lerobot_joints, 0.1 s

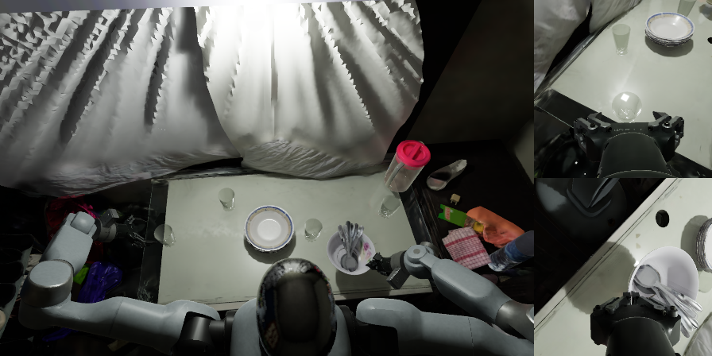R joints -42 -24 -30 133 -19 16 -27, 261 -335 121, 27 28 -92, 64 66 39, 3. L joints 92 23 -9 -77 -70 -14 55, 422 500 149, 29 -50 -82, -87 -50 -1, 101. Camera -107 46 1352, 54 -1 -84, -4 -100 -1
{"right_j1.pos": -41.7, "right_j2.pos": -24.2, "right_j3.pos": -29.5, "right_j4.pos": 132.7, "right_j5.pos": -18.8, "right_j6.pos": 15.5, "right_j7.pos": -27.0, "right_grip.pos": 3, "left_j1.pos": 91.9, "left_j2.pos": 22.5, "left_j3.pos": -9.0, "left_j4.pos": -77.4, "left_j5.pos": -69.6, "left_j6.pos": -13.6, "left_j7.pos": 55.4, "left_grip.pos": 99}

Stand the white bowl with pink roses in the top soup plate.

{"right_j1.pos": -41.5, "right_j2.pos": -24.1, "right_j3.pos": -29.1, "right_j4.pos": 132.9, "right_j5.pos": -18.5, "right_j6.pos": 15.5, "right_j7.pos": -27.1, "right_grip.pos": 0, "left_j1.pos": 91.9, "left_j2.pos": 22.5, "left_j3.pos": -9.0, "left_j4.pos": -77.4, "left_j5.pos": -69.6, "left_j6.pos": -13.6, "left_j7.pos": 55.4, "left_grip.pos": 100}
